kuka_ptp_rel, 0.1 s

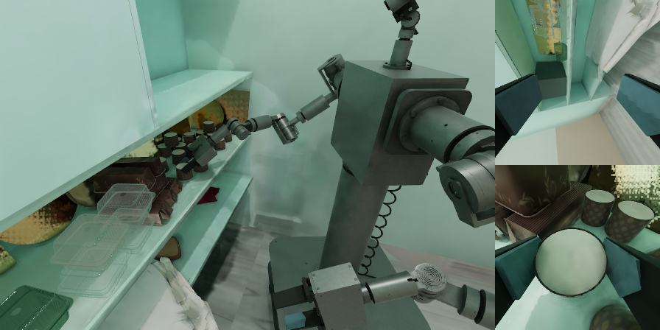R joints 142 -87 39 55 18 -41 -154, 686 -230 63, 76 29 -58, 35 -94 0, 61. L joints 115 66 -59 -119 60 40 16, 348 417 95, 95 2 -33, -33 -1 -95, 82. Torso joints 0. Base. Head -33 40. Camera 436 694 609, -2 -86 -51, -100 3 0

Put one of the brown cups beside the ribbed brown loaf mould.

R: PTP_REL {A1 0.02, A2 0.03, A3 -0.02, A4 -0.04, A5 0.01, A6 0.53, A7 0.00}
R: GRIP(54.0)
